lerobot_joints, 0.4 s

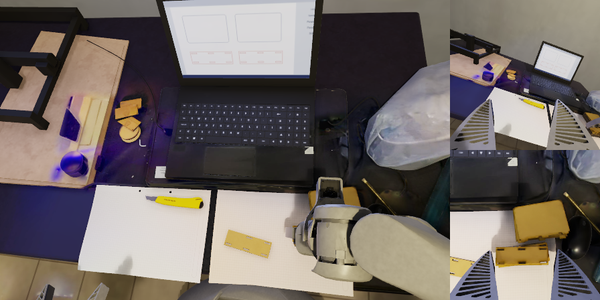R joints 28 -40 -125 -96 151 -26 -48, 536 -158 38, 21 0 -98, 4 -100 1, 119. L joints 141 -18 -10 -167 -17 31 -11, 353 260 202, 93 0 -38, 13 -94 32, 119. Camera 377 -95 812, 39 20 -90, 15 -98 -15
{"right_j1.pos": 28.0, "right_j2.pos": -39.9, "right_j3.pos": -124.6, "right_j4.pos": -96.1, "right_j5.pos": 150.8, "right_j6.pos": -25.7, "right_j7.pos": -48.5, "right_grip.pos": 99, "left_j1.pos": 141.2, "left_j2.pos": -18.1, "left_j3.pos": -9.7, "left_j4.pos": -166.9, "left_j5.pos": -17.2, "left_j6.pos": 31.2, "left_j7.pos": -11.2, "left_grip.pos": 99}

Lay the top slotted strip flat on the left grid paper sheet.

{"right_j1.pos": 28.1, "right_j2.pos": -39.7, "right_j3.pos": -124.6, "right_j4.pos": -95.7, "right_j5.pos": 150.7, "right_j6.pos": -26.4, "right_j7.pos": -48.0, "right_grip.pos": 86, "left_j1.pos": 141.2, "left_j2.pos": -18.1, "left_j3.pos": -9.7, "left_j4.pos": -166.9, "left_j5.pos": -17.2, "left_j6.pos": 31.2, "left_j7.pos": -11.2, "left_grip.pos": 99}
